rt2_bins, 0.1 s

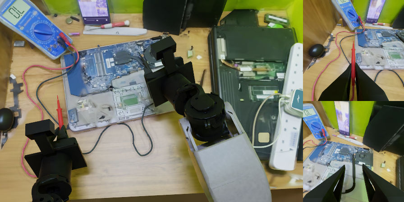R 565 -27 92, 74 35 -57, 43 -90 0, 45. L 429 194 60, 81 13 -57, 17 -98 2, 10. Camera 313 14 627, 30 -5 -95, -5 -100 3

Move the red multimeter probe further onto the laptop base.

0 128 128 128 128 128 128 124 135 123 129 127 128 127 255
